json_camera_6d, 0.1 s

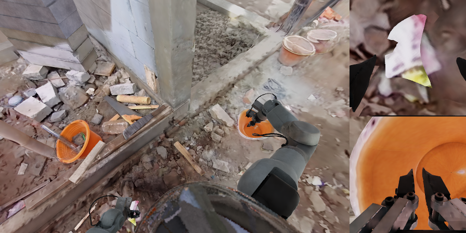R 542 68 1228, -7 40 91, 76 -57 31, 11. L -270 575 1025, 4 36 93, 98 15 -10, 92. Camera 1235, 0 -53 -85
{"right": {"position": [0.542, 0.068, 1.228], "rotation": [-0.645, -0.716, 0.267, 0.761, -0.572, 0.306], "gripper": 0.011}, "left": {"position": [-0.270, 0.575, 1.025], "rotation": [0.178, -0.919, 0.353, 0.983, 0.153, -0.098], "gripper": 0.092}}

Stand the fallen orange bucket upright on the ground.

{"right": {"position": [0.541, 0.075, 1.232], "rotation": [-0.650, -0.727, 0.224, 0.756, -0.584, 0.297], "gripper": 0.000}, "left": {"position": [-0.275, 0.592, 1.059], "rotation": [0.181, -0.915, 0.361, 0.983, 0.157, -0.095], "gripper": 0.092}}
